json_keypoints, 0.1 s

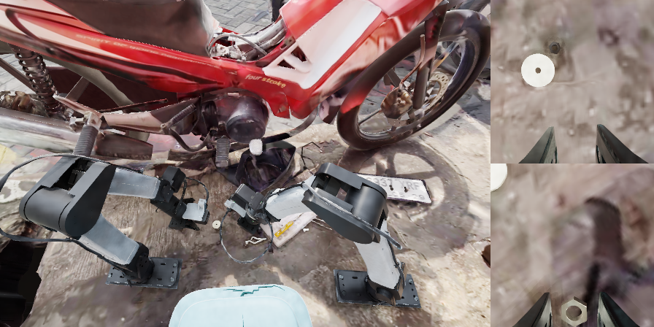R 199 45 37, 14 33 -93, 90 -44 -2, 33. L 165 212 72, -12 -45 -88, -99 11 8, 28. Camera -80 -6 834, 55 7 -83, 7 -100 -4
{"right": {"points": [182.0, 4.7, 148.6, 175.7, 56.3, 37.3, 222.9, 32.9, 36.3]}, "left": {"points": [179.4, 265.9, 178.0, 141.1, 214.2, 73.9, 188.6, 209.0, 70.1]}}

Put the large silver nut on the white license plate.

{"right": {"points": [181.7, 3.6, 144.2, 188.8, 47.0, 32.1, 206.8, 38.3, 31.7]}, "left": {"points": [179.6, 265.7, 178.2, 140.8, 214.1, 74.1, 189.4, 208.6, 70.2]}}
